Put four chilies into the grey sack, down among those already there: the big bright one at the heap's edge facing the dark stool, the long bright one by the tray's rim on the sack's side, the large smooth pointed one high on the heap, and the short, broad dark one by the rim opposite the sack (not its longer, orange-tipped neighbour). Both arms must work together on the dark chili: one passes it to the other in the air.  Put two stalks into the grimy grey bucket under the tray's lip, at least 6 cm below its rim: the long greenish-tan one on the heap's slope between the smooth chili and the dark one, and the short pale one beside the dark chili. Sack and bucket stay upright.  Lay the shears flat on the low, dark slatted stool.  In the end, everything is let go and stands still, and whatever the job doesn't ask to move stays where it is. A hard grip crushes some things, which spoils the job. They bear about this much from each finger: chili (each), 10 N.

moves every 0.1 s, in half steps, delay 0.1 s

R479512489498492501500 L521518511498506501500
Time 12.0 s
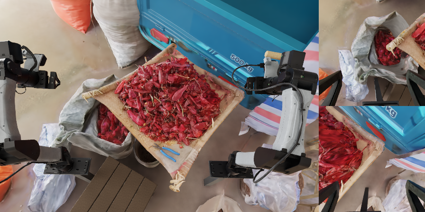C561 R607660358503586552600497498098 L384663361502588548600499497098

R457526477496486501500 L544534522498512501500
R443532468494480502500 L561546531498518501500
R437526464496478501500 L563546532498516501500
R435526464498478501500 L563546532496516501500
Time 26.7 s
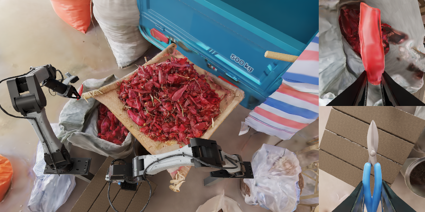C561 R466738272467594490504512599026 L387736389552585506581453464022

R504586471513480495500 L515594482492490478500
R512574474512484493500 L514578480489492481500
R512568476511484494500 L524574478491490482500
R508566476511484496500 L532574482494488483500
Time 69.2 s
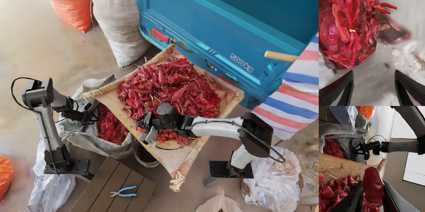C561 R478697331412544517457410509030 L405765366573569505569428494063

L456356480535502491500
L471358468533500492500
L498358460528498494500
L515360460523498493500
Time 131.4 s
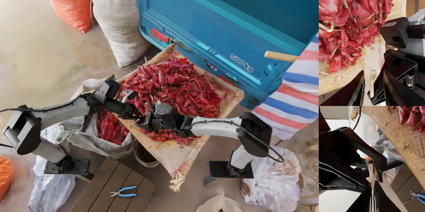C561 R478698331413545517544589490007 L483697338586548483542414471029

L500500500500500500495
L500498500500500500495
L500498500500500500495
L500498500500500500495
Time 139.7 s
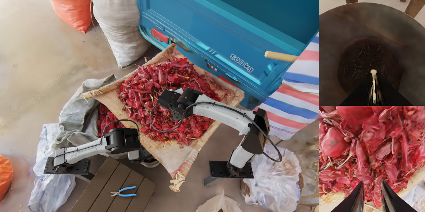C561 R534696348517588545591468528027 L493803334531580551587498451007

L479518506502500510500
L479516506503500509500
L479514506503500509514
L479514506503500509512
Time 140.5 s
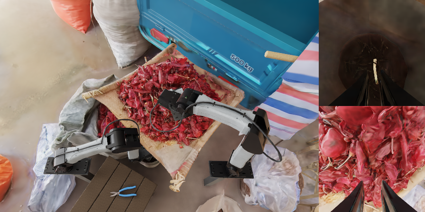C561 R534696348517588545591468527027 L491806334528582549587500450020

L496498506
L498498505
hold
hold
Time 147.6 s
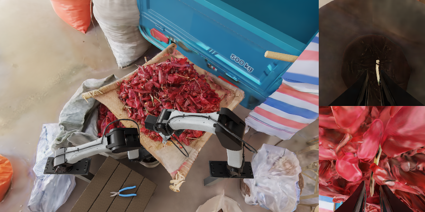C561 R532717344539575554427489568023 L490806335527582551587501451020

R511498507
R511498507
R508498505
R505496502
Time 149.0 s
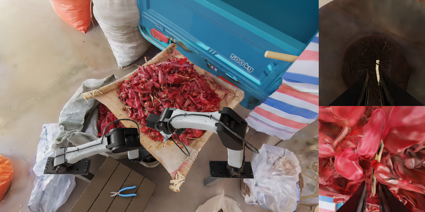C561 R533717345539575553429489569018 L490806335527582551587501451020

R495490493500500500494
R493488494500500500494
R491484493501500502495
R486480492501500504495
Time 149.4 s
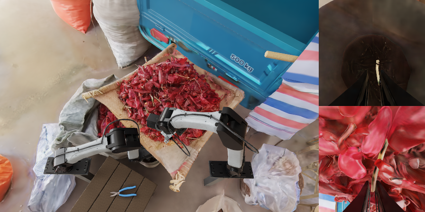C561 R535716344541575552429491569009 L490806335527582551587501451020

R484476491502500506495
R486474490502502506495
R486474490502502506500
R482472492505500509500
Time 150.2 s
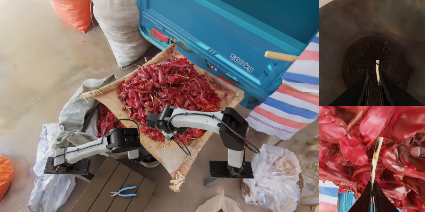C561 R535712343543575551429493570005 L490806335527582551587501451020

R483470494505500509500
R485470493503500507500
R483470494503500507500
R485470493503500507500
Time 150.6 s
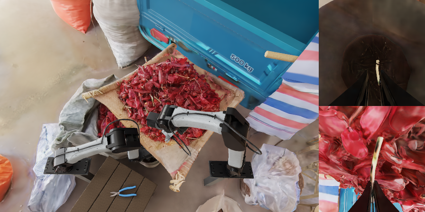C561 R535709343543575551429493570005 L490806335527582551587501451020

R485472493505500507500
R485472493505500507500
R483470496505500507500
R482470496505498509500
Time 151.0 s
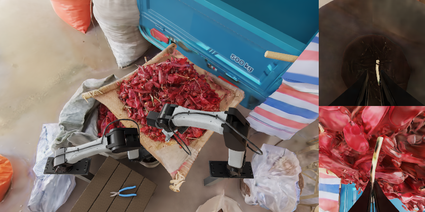C561 R535707343543575551429493570005 L490806335527582551587501451020

R482470496505498509500
R483470496505498507500
R483470496504498505500
R483470496505498507500
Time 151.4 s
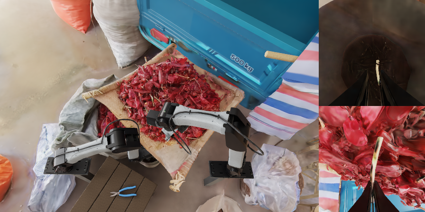C561 R535704343542575551429492570005 L490806335527582551587501451020

R483470496505500507500
R485470495505500507500
R483470496505500507500
R486470497505498507500
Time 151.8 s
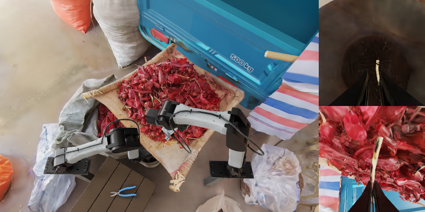C561 R535701343543575551430492571005 L490806335527582551587501451020

R484472497505498507500
R485476495504498505500
R485480495504498505500
R485484495504498505500
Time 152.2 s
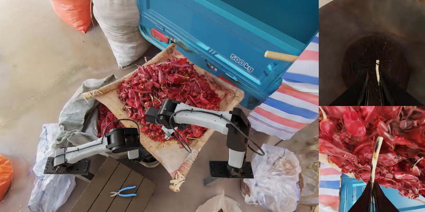C561 R535699343542575551430492571005 L490806335527582551587501451020

R486486497504498505500
R486486497504498505500
R486486497504498505500
R490490495
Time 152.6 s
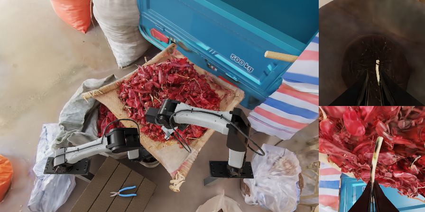C561 R534698342541575552429491570005 L490806335527582551587501451020

R495494498
R498496501
hold
hold
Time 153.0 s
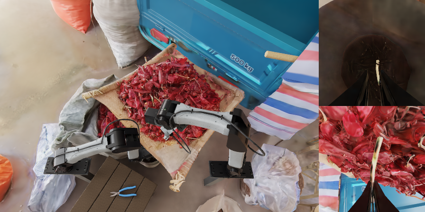C561 R533698342540575552429489570005 L490806335527582551587501451020

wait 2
R496502500498506507500 L505482490505498502500
R490506497495514515500 L509462478510498503500
R485512495490522525500 L513440472516496503500
R482522492485530533500 L529418468523494498500
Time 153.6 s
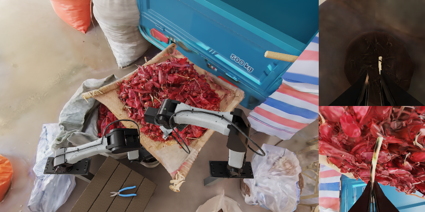C561 R532697342538577551432485572005 L488805332524582552587506451020

R481526490484534536500 L534402470530492493500
R481524490481536535500 L528398472534490494500
R484518491483530530500 L516414481530490495500
R479518491482532532500 L512410487537486495500
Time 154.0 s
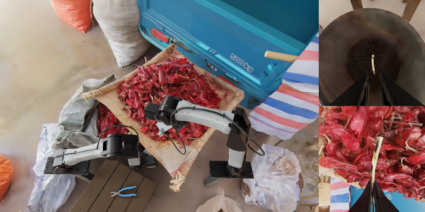C561 R529699340532585541446481582005 L492793326523575562587512452020

R477520489480536533500 L505404492542484497500
R474518488479538536500 L487404483533480492500
R472518487479540536500 L478406476523478483500
R478516487483530528500 L481426484515480482500
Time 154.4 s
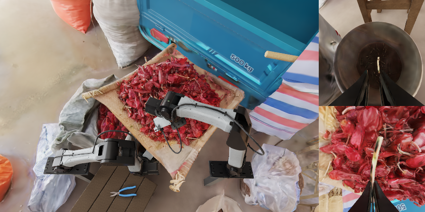C561 R526701339524592531463479591005 L489782322517567573589521460020

R476514488481532529500 L474440471508484480500
R472512489480536531500 L465448458501488480500
R478508491482530526500 L473456463501492485500
R475508490480532527500 L478452459501494480500
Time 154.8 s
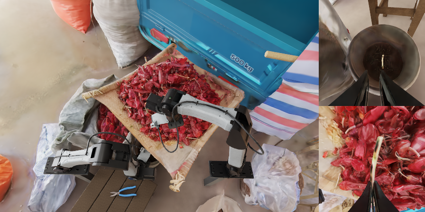C561 R523702338516596522480482596005 L482776317516565574592516465020

R470508488480534531500 L471450455501494480500
R466506489478538534500 L458444445501498480500
R470504488478538532500 L459438443500498477500
R476504488480532527500 L465442453500498477500
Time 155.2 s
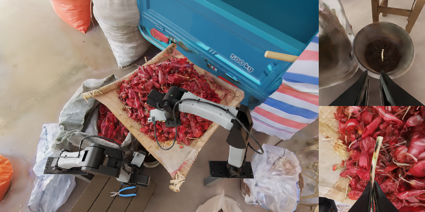C561 R519702337506599514497486599005 L475770309520566573593510465020

R476504488479530525500 L466438461497496475500
R478506487479530523500 L463432465495496474500
R479506489479530523500 L460424462492498473500
R486508490483524517500 L476444470492498478500
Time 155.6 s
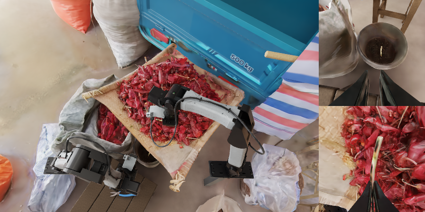C561 R515702336496600508512492599005 L468761302527566570594499465020

R485508489482526520500 L480442482485498478500
R482510487478528521500 L474434495477496479500
R487512488477526519500 L478436493476498481500
R484512485474530521500 L488434502469500480500
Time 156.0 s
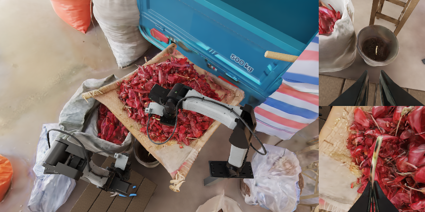C561 R511701336486599505524499597005 L465750300535569564593483467020

R478512482473536525500 L487436518463500482500
R484512485475528520500 L489454517475502490500
R486510484473530519500 L497454516473508491507
R480510486472534523500 L493454522469510492507
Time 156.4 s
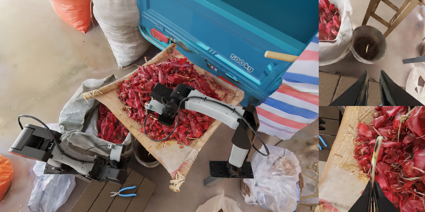C561 R508701335476597500537509593005 L465740303542574553591466474023

R487510488475528518500 L494462517476510494500
R487508483473528519500 L501458515473514491500
R480506486472532521500 L497460520469516492500
R486508486475526518500 L496464517474514493500
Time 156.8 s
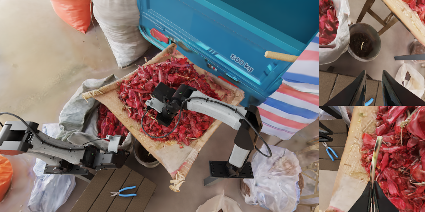C561 R504700334464593498548521586005 L464731310548577542588455482026

R486508486472528517500 L504458511472518489506
R482508487472532521500 L506454517467518487506
R488510490475526518500 L512454515473516485500
R491510486472528517500 L526436514473520478500
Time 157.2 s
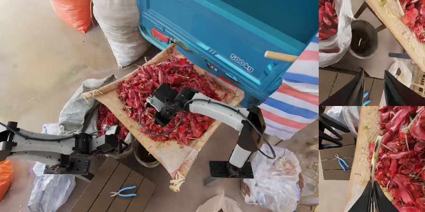C561 R500700333454589496556532576005 L462726316553579530585448490032

R485508489471530519500 L527428520469520475500
R489508489474526516500 L526434518476518477500
R489508487470528518500 L529426519474520471507
R482508487469530520500 L522424524470520471507
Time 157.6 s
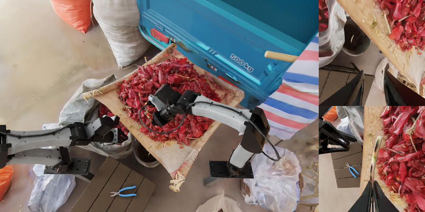C561 R496699333444583497561544565005 L463719321560578518579439497035

R489510487473524514500 L522434519478518476500
R487512483470526516500 L523436515479520474500
R481510484469528520500 L518436519475520473500
R479508484466534523500 L516428532474516471500
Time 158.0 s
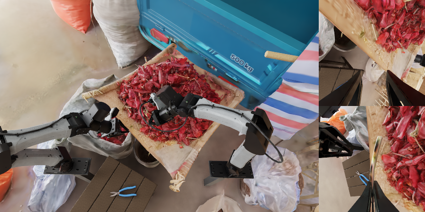C561 R492697334434575500564557551005 L463711328568573507572431506038

R480510480462534523500 L522422530475518467500
R478510476462534523500 L524426523477518468500
R478512476461534521500 L524430519478518470500
R490518480468524512500 L522446507487516477500
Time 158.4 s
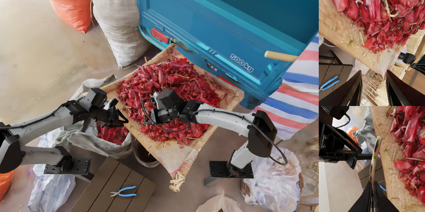C561 R487695332422563504560573531005 L465703335577564496564424515038

R492520484470524511500 L522448507490514478500
R490516491473526514500 L520452508489512481500
R492518490476522511500 L517456511491510482500
R495520491476522511500 L516460509492510484500
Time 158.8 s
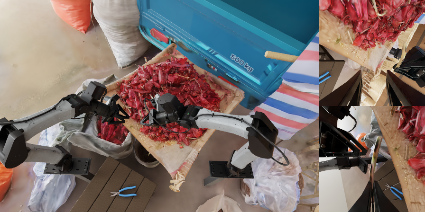C561 R484695331417555507556582515005 L466698337581557490558421518038

R493518494478522510500 L514462508493508486500
R495518491478522510500 L514464510493508486500
R497520493481518507500 L513468506496508489500
R498520494482518509500 L513470506494508489500
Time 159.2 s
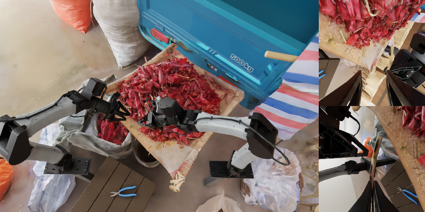C561 R481694330414549512550587503005 L468695338583553486555419521038

R494520496483520511500 L512468508496506489500
R494522496482520509500 L512468510496506489500
R500526496486514503500 L510472505497506491500
R506530500489508498500 L510476503497506493500
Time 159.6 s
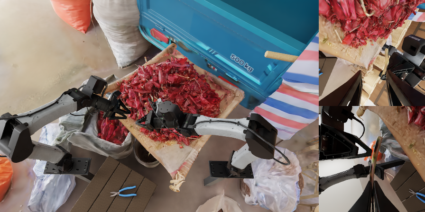C561 R479692330411543517542590493005 L468693340585551484553418522038

R508532499494504496500 L507480502499504492500
R507530497496502495500 L507482502500504494500
R507530497 L507484502500504494500
R507530495 L507484502500504494500
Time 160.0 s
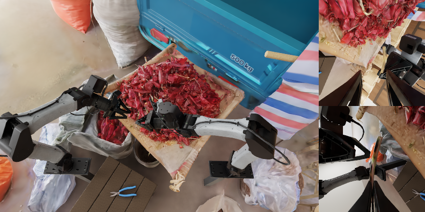C561 R479693330412544518542590490005 L469693339585550483553418523038

R505524496 L505486502
R501516497 L503490503
R499510498 L503494501
R499510498
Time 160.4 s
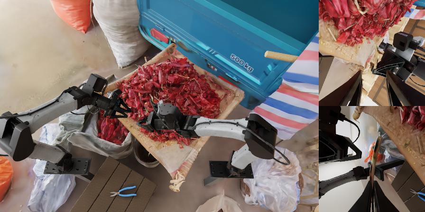C561 R480695330412544518543590490005 L469691340586548482551417523038

R499510498
R499508498
R497506499
R498504501
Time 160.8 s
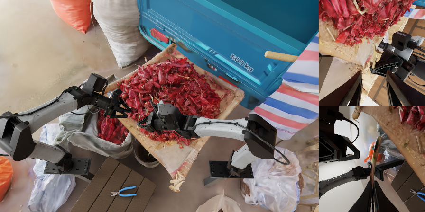C561 R480696330412545518544589490005 L469691340586548482551417522038

hold
hold
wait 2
L511510496508504499500
L524518491516508498500
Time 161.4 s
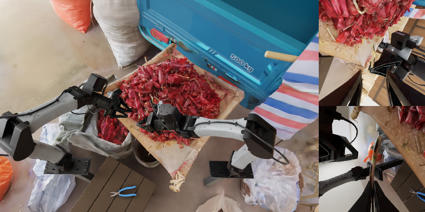C561 R480696330413545518544589490005 L470690340586548482551417522038

L532526488522510496500
L533540479522512501500
L526550479510508505500
L523548483503502507500
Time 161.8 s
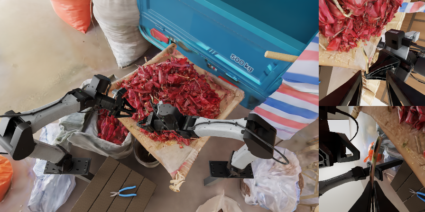C561 R480696330413545518544589490005 L476691339587545483547412507038

L514540486499500509500
L510538488496498508500
L511536489496496506500
L510534488494496507500
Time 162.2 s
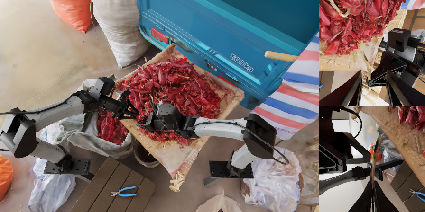C561 R480696330413545518544589490005 L479693339587546483547412503038

L510534486493496509500
L510534488493496509500
L509530490494496507500
L507528491494496507500
